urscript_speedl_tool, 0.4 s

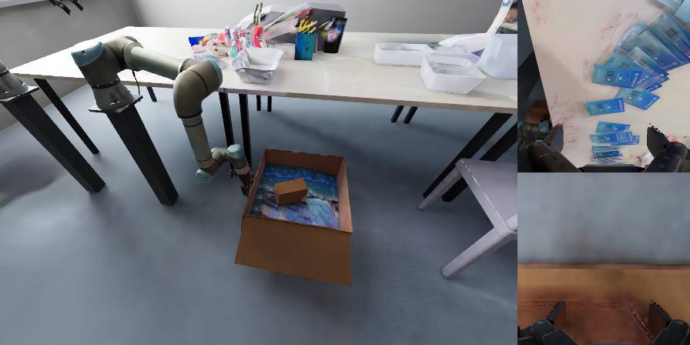R -63 958 773, 23 97 -5, 23 0 97, 87. L -969 176 1376, 57 82 -8, 14 0 99, 88. Camera 450, -2 72 69, 100 2 0

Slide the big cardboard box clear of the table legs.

speedl(in_tool([0.035, 0.003, 0.011, -0.01, 0.05, 0.01]), a=5) # right
rq_move(0) # right
speedl(in_tool([0.000, 0.000, 0.000, 0.00, 0.00, 0.00]), a=5) # left
rq_move(1) # left
